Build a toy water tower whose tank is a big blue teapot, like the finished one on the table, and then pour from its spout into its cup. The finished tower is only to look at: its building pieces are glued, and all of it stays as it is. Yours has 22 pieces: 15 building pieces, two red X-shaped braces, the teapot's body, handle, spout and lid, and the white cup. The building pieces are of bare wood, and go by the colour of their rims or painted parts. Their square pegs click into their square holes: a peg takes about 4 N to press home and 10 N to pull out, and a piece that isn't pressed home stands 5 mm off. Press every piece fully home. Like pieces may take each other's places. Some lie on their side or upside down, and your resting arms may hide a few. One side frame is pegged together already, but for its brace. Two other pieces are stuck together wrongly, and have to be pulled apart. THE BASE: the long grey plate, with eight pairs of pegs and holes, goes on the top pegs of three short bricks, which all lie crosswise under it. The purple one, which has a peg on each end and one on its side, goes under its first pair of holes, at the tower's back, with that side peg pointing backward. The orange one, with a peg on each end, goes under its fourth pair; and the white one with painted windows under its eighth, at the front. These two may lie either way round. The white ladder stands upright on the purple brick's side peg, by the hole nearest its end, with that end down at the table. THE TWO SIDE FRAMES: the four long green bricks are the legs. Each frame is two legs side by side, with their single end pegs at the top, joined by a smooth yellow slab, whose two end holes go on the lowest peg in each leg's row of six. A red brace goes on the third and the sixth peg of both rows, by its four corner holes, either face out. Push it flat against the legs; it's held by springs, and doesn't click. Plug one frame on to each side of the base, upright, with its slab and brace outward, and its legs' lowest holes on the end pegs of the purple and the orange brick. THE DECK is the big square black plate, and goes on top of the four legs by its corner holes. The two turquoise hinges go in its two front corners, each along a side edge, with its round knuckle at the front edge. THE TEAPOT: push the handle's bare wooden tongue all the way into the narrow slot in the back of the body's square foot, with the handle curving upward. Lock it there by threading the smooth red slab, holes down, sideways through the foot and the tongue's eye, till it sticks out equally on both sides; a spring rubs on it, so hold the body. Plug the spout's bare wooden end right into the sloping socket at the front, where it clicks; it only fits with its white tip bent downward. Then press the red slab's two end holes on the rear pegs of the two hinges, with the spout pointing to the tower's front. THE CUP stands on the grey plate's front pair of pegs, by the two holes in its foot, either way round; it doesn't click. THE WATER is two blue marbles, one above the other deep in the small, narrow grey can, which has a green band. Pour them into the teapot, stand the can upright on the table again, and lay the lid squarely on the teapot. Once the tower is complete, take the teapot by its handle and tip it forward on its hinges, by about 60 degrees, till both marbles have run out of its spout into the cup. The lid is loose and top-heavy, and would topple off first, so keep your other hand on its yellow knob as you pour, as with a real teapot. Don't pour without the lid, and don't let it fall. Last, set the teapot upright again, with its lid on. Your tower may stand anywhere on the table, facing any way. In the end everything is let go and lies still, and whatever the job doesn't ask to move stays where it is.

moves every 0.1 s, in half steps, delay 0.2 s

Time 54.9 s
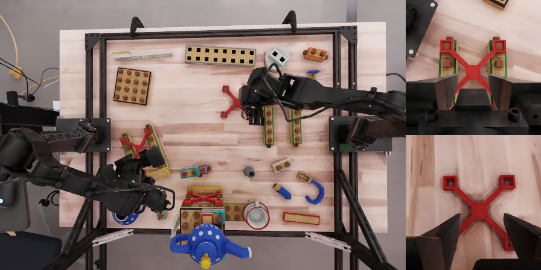C587 R525700281450587504508500600049 L434691237483588545594500535041

R485554499
R488540501
R493524501
R498508499498500499465
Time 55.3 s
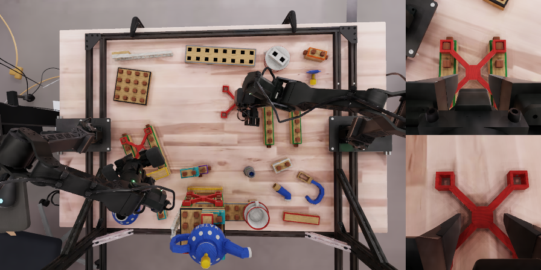C587 R522709280450587503507501600049 L434691237483588545594500535041

R501504498499500497465
R499500502500500500477
R502502501500500500484
R503502499500500500484
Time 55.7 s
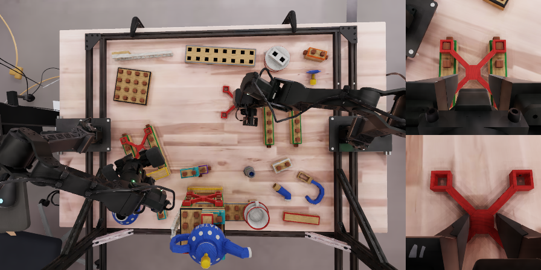C587 R521711280450587503507501600030 L434691237483588545594500535041

R501502498501500498484
hold
hold
hold
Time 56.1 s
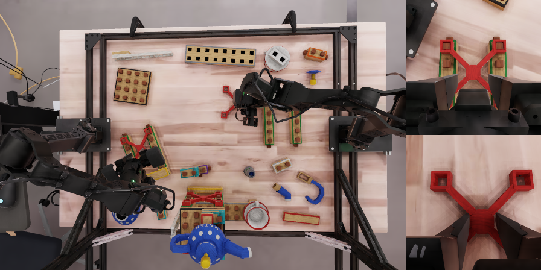C587 R521711280450587503507501600030 L434691237483588545594500535041

hold
R500482500
R503466499
R505422494
R513390486499498502490
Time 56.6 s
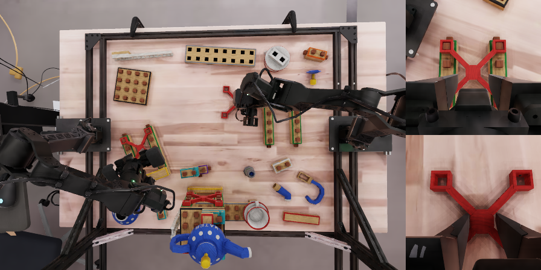C587 R522710280451587503508501600030 L434691237483588545594500535041

R539386470499496502490
R564402456500494500490
R594450441500492500490
R614492431500492500490
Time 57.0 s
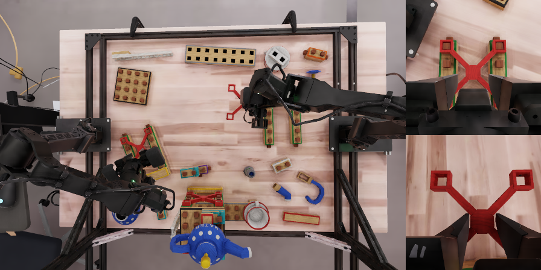C587 R527690276451587502506501600030 L434691237483588545594500535041

R622530433499490502490
R618546437499490502490
R590556457500494500490
R562554468500494500490
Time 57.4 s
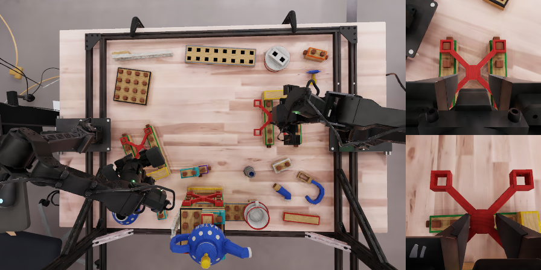C587 R550689263451587499500501600030 L434691237483588545594500535041

R529536487
R507520495
R497506501
hold
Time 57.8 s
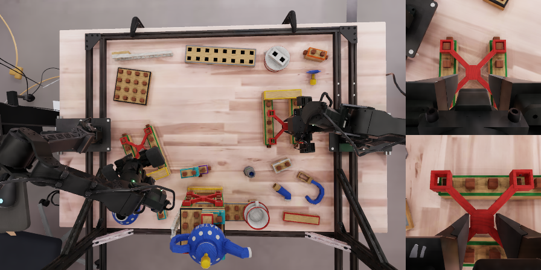C587 R561698258451587497496501600030 L434691237483588545594500535041

hold
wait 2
R499502502501502498490
hold
hold
